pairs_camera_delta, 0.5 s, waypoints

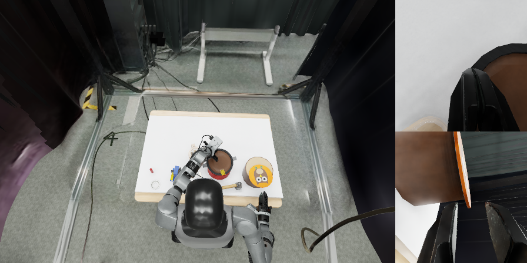R 325 312 1089, 15 -84 52, 18 -50 -85, 27. L 105 96 1198, 51 -7 86, 68 64 -35, 0. Camera 1224, 0 -50 -87

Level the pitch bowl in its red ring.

R: position x=-5 y=+4 z=+11 rotation rx=+0.5 ry=+7.3 rz=-5.8 grip=-1 | L: position x=-5 y=+12 z=+8 rotation rx=-2.2 ry=-1.1 rz=+0.1
